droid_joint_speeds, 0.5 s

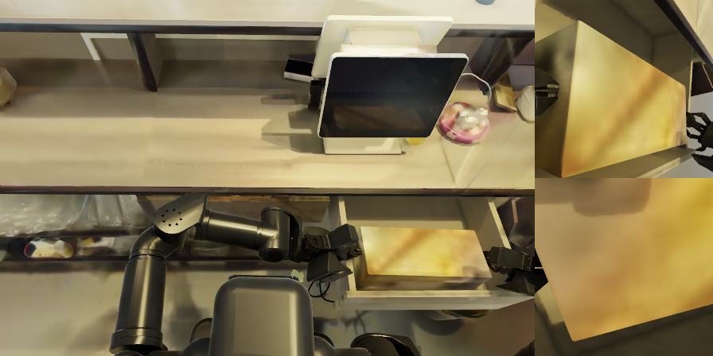R joints 49 -82 -28 -49 -21 -45 61, 318 -677 -55, 44 27 -86, 89 -24 38, 0. L joints 98 176 74 -98 89 18 15, 327 -291 -40, 13 -83 -54, -99 -15 -1, 0. Camera -2 2 958, 51 -3 -86, -1 -100 2

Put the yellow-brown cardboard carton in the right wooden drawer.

[-0.05, -0.08, 0.21, 0.09, -0.12, -0.07, -0.04, 1.00, 0.07, -0.07, 0.09, -0.07, -0.07, 0.10, 0.01, 1.00]
